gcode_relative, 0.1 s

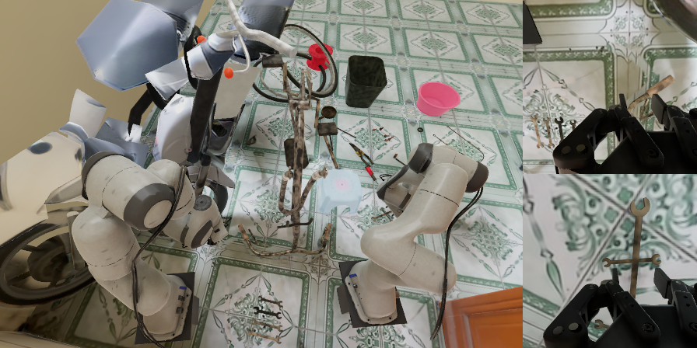R 385 -713 68, -2 -1 -100, 94 33 -2, 50. L 235 209 278, -1 0 -100, 96 -27 -1, 39. Camera -167 18 1434, 53 -2 -85, -7 -100 -2

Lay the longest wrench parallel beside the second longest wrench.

T1 G91 G1 X-0.1 Y0.3 Z-5.8 A0.0 B0.0 C0.0 S50.5
T2 G91 G1 X0.0 Y0.0 Z0.0 A0.0 B0.0 C0.0 S38.3
